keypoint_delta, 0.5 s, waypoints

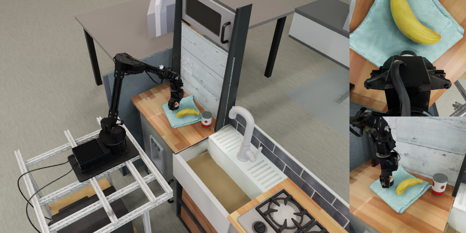R -5 909 1011, 2 100 2, -47 3 -88, 33. Camera 945, 0 70 72, 100 0 0

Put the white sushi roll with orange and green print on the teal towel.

R499510499507501513492501483
